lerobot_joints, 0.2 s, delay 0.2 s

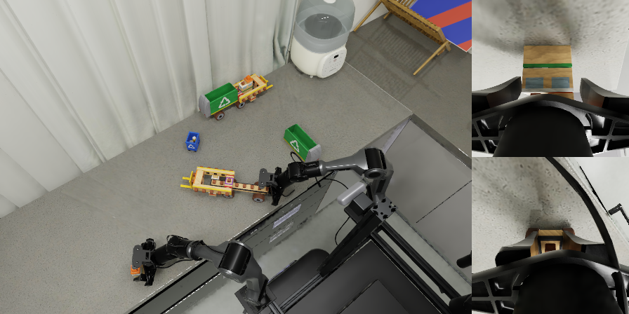R joints 52 104 -76 -9 45 13, 277 21 57, 26 28 -92, -72 70 0, 31. L joints 31 98 -53 81 25 -99, 312 606 57, 39 68 -62, -87 50 1, 83. Camera -135 486 1302, 43 -30 -85, -58 -81 0
{"right_j1.pos": 52.0, "right_j2.pos": 103.6, "right_j3.pos": -75.5, "right_j4.pos": -8.5, "right_j5.pos": 45.0, "right_j6.pos": 12.6, "right_grip.pos": 37, "left_j1.pos": 31.4, "left_j2.pos": 98.4, "left_j3.pos": -52.6, "left_j4.pos": 81.1, "left_j5.pos": 25.0, "left_j6.pos": -99.1, "left_grip.pos": 98}

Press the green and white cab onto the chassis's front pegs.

{"right_j1.pos": 52.0, "right_j2.pos": 103.6, "right_j3.pos": -75.5, "right_j4.pos": -8.5, "right_j5.pos": 45.0, "right_j6.pos": 12.6, "right_grip.pos": 0, "left_j1.pos": 31.3, "left_j2.pos": 98.2, "left_j3.pos": -53.3, "left_j4.pos": 80.7, "left_j5.pos": 25.0, "left_j6.pos": -99.2, "left_grip.pos": 98}
